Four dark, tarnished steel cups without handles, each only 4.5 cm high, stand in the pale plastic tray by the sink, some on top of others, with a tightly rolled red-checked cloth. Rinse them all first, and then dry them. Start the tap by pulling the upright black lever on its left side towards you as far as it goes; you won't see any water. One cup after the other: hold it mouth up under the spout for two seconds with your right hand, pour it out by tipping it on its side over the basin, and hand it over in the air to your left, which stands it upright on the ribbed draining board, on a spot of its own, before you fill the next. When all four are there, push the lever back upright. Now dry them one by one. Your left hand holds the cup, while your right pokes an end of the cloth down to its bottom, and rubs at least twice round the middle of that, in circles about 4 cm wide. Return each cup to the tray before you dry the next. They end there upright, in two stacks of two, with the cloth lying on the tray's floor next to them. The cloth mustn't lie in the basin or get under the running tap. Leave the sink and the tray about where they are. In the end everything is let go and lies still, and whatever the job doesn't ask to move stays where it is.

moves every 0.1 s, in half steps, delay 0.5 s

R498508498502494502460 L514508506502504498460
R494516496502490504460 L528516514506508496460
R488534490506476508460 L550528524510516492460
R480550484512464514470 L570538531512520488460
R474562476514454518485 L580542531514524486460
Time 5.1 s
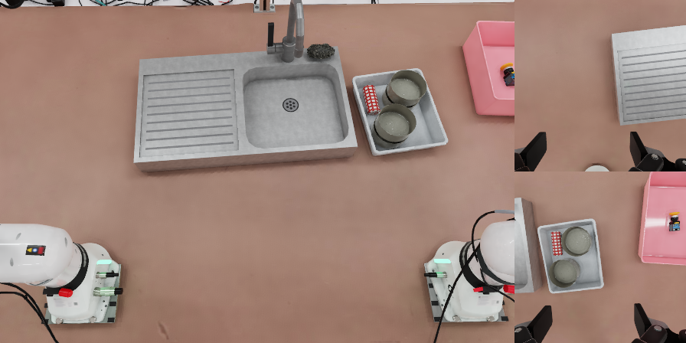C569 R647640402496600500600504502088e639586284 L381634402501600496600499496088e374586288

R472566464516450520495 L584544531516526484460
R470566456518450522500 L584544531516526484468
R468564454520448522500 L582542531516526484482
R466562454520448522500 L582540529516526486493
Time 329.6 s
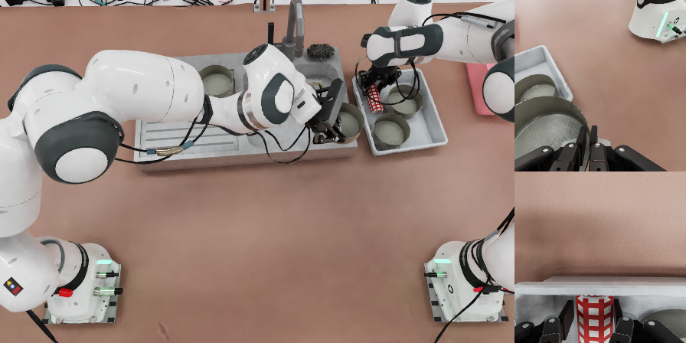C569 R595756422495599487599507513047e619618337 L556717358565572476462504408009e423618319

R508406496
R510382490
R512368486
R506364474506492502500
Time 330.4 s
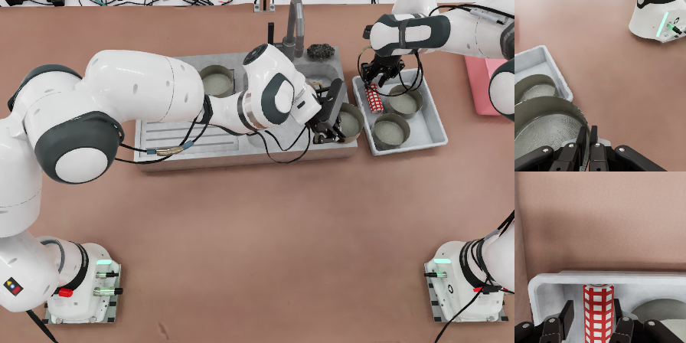C569 R595743423494599486599508513047e620613333 L556717358565572476462504408009e423618319

R471444402532460518500
R473444400532460520500
R475442402534460520500
R479440404534460518500
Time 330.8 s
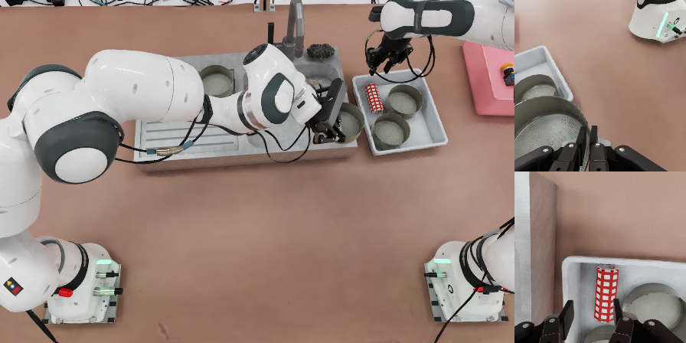C569 R592726421490599493596511526047e623603322 L556717358565572476462504408009e423618319

R483440408534460518500
R485440410534460516500
R485442412536460516500
R487442412536460516500
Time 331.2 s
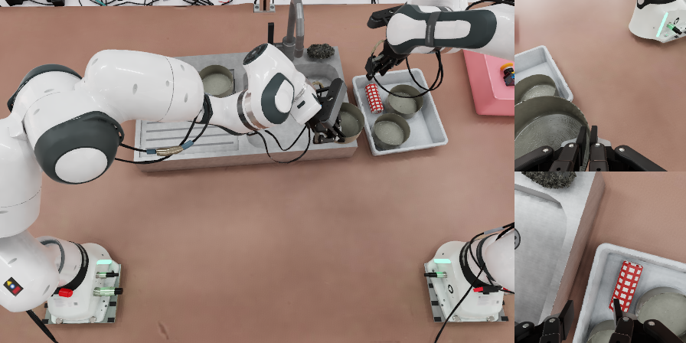C569 R585720412481598503588516545047e626595311 L556717358565572476462504408009e423618319

R485444412536460516500
R485444412536460514500
R483442412536460514500
R479450416536462514500
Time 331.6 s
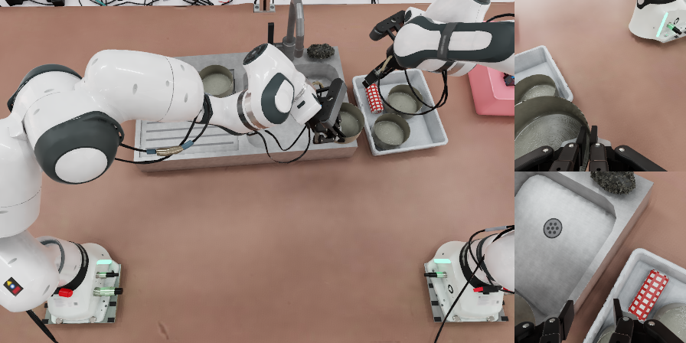C569 R578712402468594512574517566047e629590298 L556717358565572476462504408009e423618319

R479456418534464514500
R479492440526474510500
R480526460520484504500
R484550480512492500500
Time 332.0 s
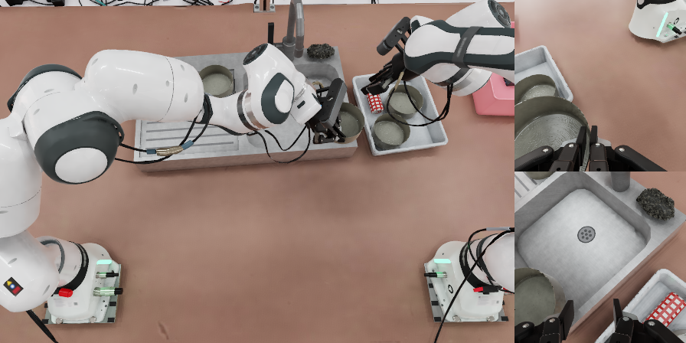C569 R572704391452586518553511584047e632587285 L556717358565572476462504408009e423618319

R490562494508498496500
R498556502504500494500
R502552508502502494500
R500542514502502494500
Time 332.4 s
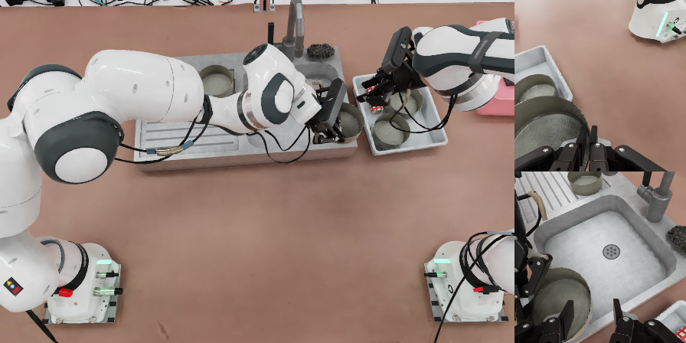C569 R565702384443579521539504592047e633586280 L556717358565572476462504408009e423618319

R500530514502504494500
R500528514502504494500
R500526512504504496500
R500526510504502496500
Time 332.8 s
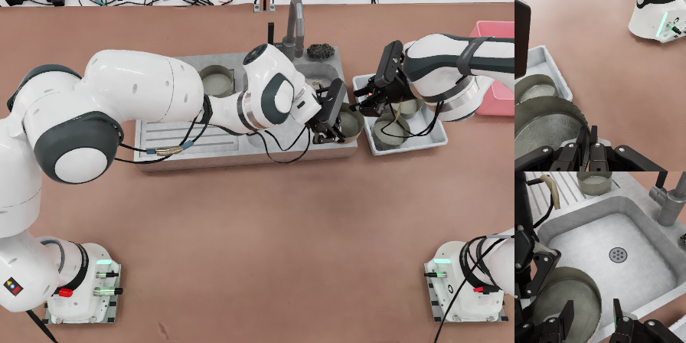C569 R563708382442579521538503593047e631586283 L556717358565572476462504408009e423618319

R504522508504502496500
R504522508502502494500
R504522508502502494500
R502522508502504494500
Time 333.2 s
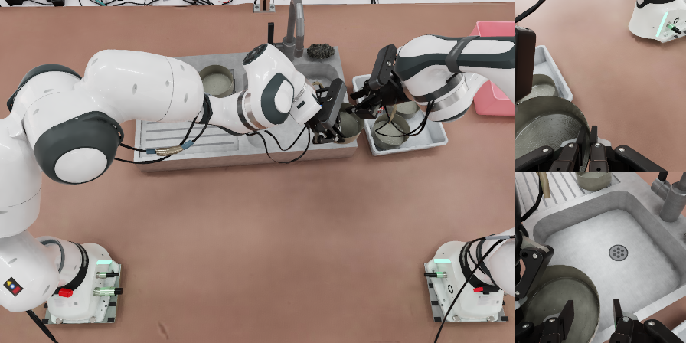C569 R561712384443579521538503592047e629587287 L556717358565572476462504408009e423617319

R504518506504504494500
R506516506504502494500
R508512504504502496500
R510508504
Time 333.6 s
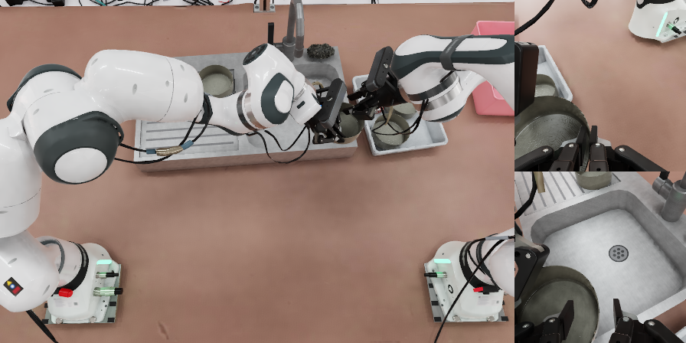C569 R560714384442579521538503592047e628588289 L556717358565572476462504408009e423617319

R510506504
R512506502502502494500
R512506502502502494500
R512506502502502494500
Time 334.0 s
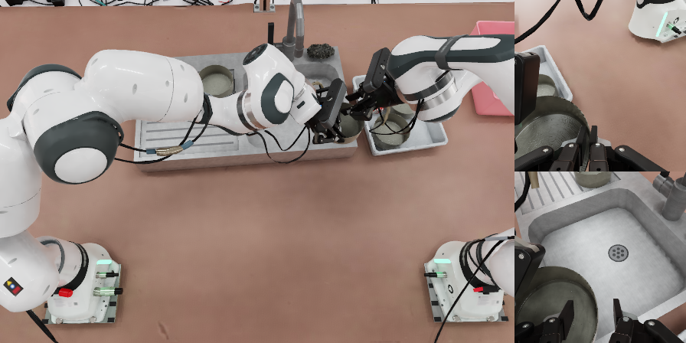C569 R559716385442579521538503592047e627588291 L556717358565572476462504408009e423617319

R512508502502502494500
R512508502502502494500
R512508502502502494500
R512508502502502494500
R512508502502502494500
R510508500
R508506498
R504504496
R504502496
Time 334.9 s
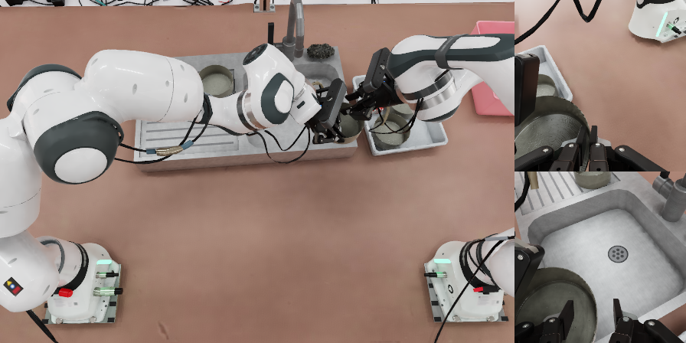C569 R560715385442579522538502592047e627588291 L556717358565572476462504408009e423617319

R504502496
R504502496
R504502496500500498460
R504502496500500498460
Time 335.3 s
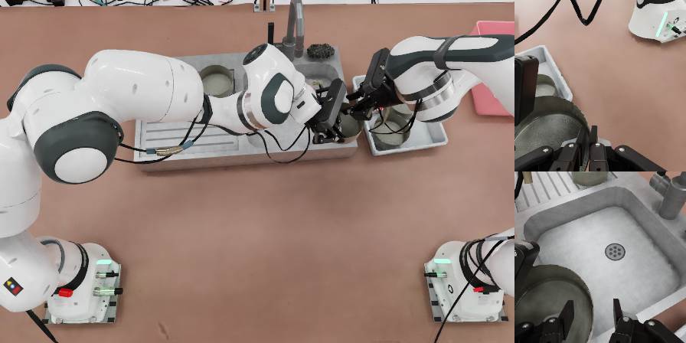C569 R560716385444580523539501592047e626588291 L556717358565572476462504408009e423617319

R504502496500500498460
R504502496500500498471
R504502496500500498485
R508500498500502500492
R508500498498502500492
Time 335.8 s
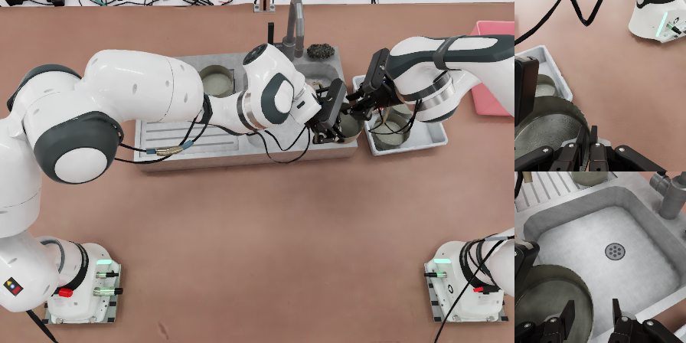C569 R560716386444580523539501592030e626588291 L556717358565572476462504408009e423617319

R508500498498502500492
R508500498
R508500498
R508500498
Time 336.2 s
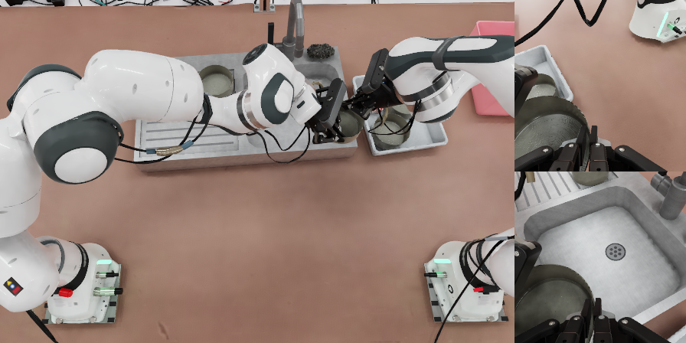C569 R560716385444580523539501592009e626588291 L556717358565572477462504408009e423617319

R508500498
R508500498 L500500498500500500532
R508500498 L500500498500500500532
R508500498 L500500498500500500532
L500500500500500500521
R496494498 L500500500500500500509
R492492498
R490492498
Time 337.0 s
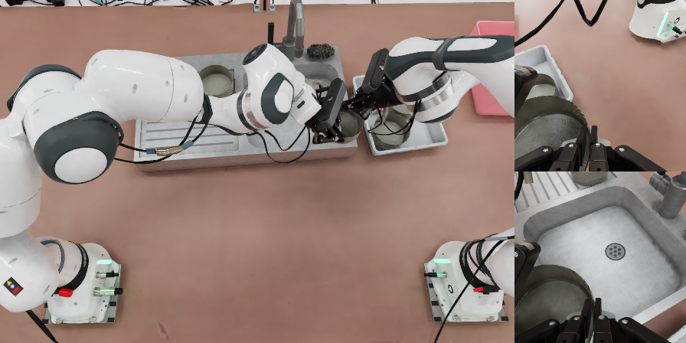C569 R560717385444580523540501592008e626588291 L556717358565572477462504408020e423617319

R490492498
R490492498
R492492498
R492492498
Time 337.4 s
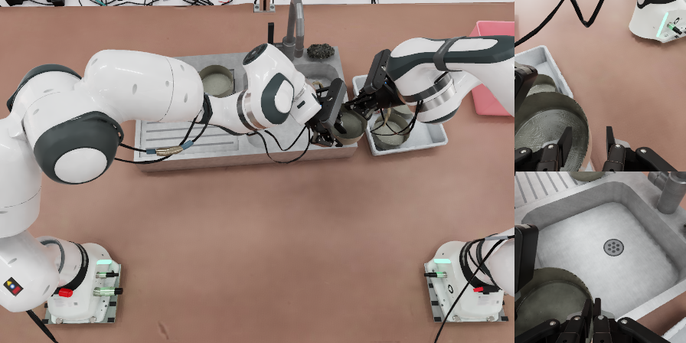C569 R562717385445580523540501592008e626588291 L556716358565572477462504408041e422617319

R492492498
R492492498 L490488502
R492492498 L482474506
R494492500 L466450512
R494492500 L450430516
R496494500 L440422517
R496496500 L426424517
R496496500 L416430515498502504500
R498496500 L432456507
R512500504 L426472507498504502500
R526504506 L420488505498506502500
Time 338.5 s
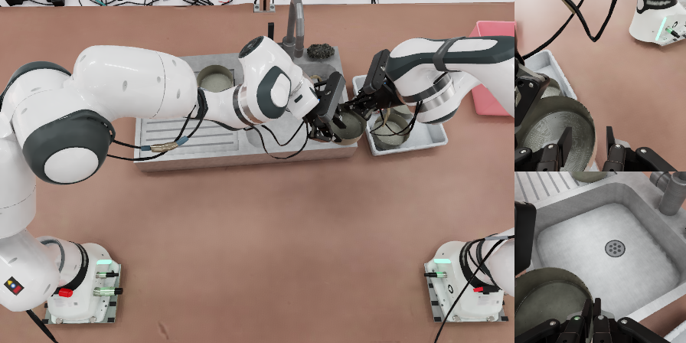C569 R561717385445580523539501592008e626588291 L553708360566572477462505408041e419613318

R554510512500502500493 L410498507498510502500
R578516515502504500493 L402498507498510500500
R596522517 L400496509496512498500
R602524515502502502493 L400494507496512496500
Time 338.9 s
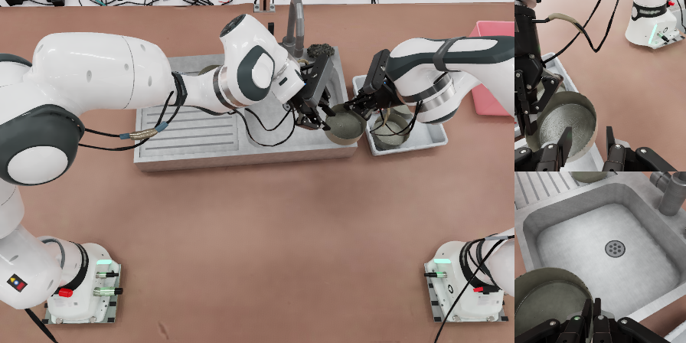C569 R561717385445580523539501592008e627588291 L543699363565572476461505408041e411606315

R600522513 L404492505496510496500
R598522513502502502493 L406492507498510496500
R596522513 L410492511498510496500
R594524511502502502493 L410492515498510494500
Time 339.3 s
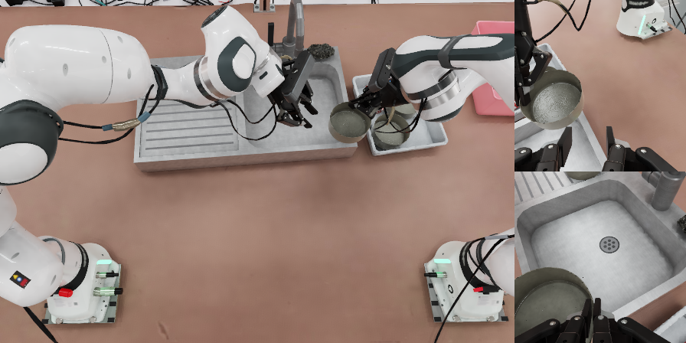C569 R568718387446580524542501591008e628588292 L530700365562574473457503410041e405602313

R594526511500502500493 L412494521498508494500
R594528513 L414498527498508494500
R586528513500502500493 L418502533498508494500
R578530511 L420504537498508494500
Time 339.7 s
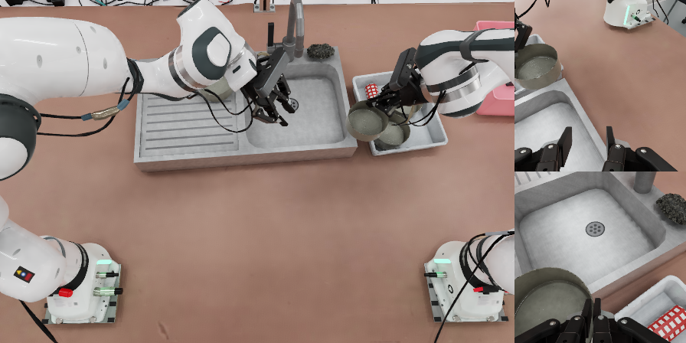C569 R582721390445580525544501590008e630588293 L515701366559574468452501413041e399598312

R566532509 L424506543500508496500
R558532507 L424510547500508496500
R550532508 L426514553500510498500
R546530510500498498493 L430518557500510498500
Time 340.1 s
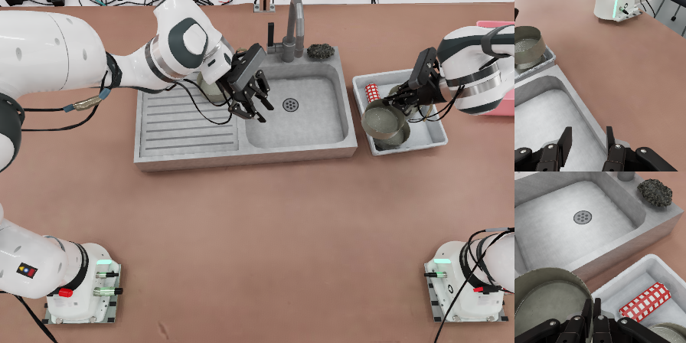C569 R596723393445579527546502589008e633588294 L500702371558573464448500415041e394597312

R542528512 L435522565500510498500
R540526512 L443526573500510498500
R532524512 L447530578500510496500
R524520512 L451534582500510496500
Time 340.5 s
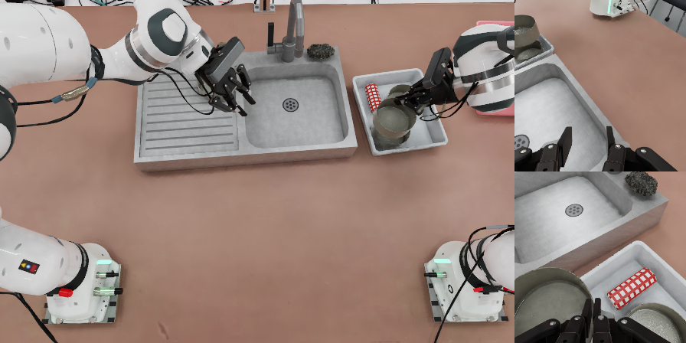C569 R603724393445579527547502588008e634588295 L489703376558572462446499416041e392597313

R518520512 L451536582500510496500
R514518512 L449536584498510496500
R514518512 L449536584498510496500
R514518512 L447534584498510496500
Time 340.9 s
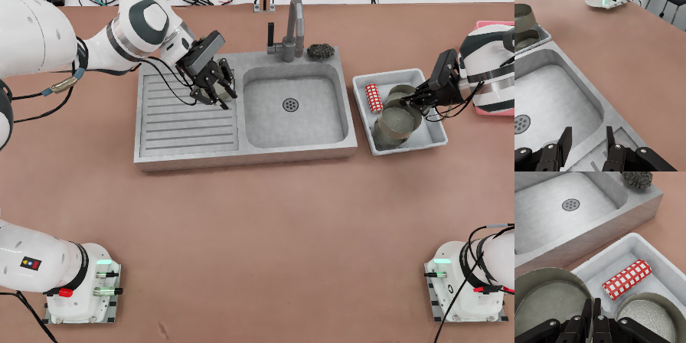C569 R607726393445579528547502588008e635589296 L476705384556573461444499417041e389598317

R514518512 L447536584500510496500
R514518512 L449536582500510496500
R512518512 L467528564500508496500
R510514510 L471526560500508496500
